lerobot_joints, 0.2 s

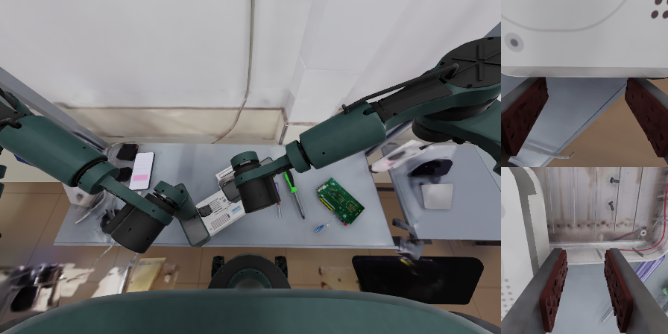R joints 13 112 143 79 80 -62 -105, 476 -12 69, 12 -7 -99, 54 -83 13, 23. L joints -32 88 25 -124 -91 69 -61, 362 165 69, -7 11 -99, -84 -54 0, 49. Base. Head 0 66. Camera 305 -1 626, 41 0 -91, 0 -100 0
{"right_j1.pos": 13.3, "right_j2.pos": 111.5, "right_j3.pos": 143.3, "right_j4.pos": 78.9, "right_j5.pos": 80.2, "right_j6.pos": -61.9, "right_j7.pos": -105.4, "right_grip.pos": 27, "left_j1.pos": -31.5, "left_j2.pos": 88.1, "left_j3.pos": 24.7, "left_j4.pos": -123.7, "left_j5.pos": -90.9, "left_j6.pos": 68.7, "left_j7.pos": -61.4, "left_grip.pos": 57, "forward.pos": 0.0, "left.pos": 0.0, "turn_left.pos": 0.0, "pan.pos": 0.0, "tilt.pos": 65.9}

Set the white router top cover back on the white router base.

{"right_j1.pos": 13.5, "right_j2.pos": 110.2, "right_j3.pos": 143.4, "right_j4.pos": 78.8, "right_j5.pos": 80.1, "right_j6.pos": -61.7, "right_j7.pos": -106.8, "right_grip.pos": 28, "left_j1.pos": -31.5, "left_j2.pos": 88.7, "left_j3.pos": 24.4, "left_j4.pos": -121.0, "left_j5.pos": -92.1, "left_j6.pos": 68.9, "left_j7.pos": -59.1, "left_grip.pos": 56, "forward.pos": 0.0, "left.pos": 0.0, "turn_left.pos": 0.0, "pan.pos": 0.0, "tilt.pos": 66.0}
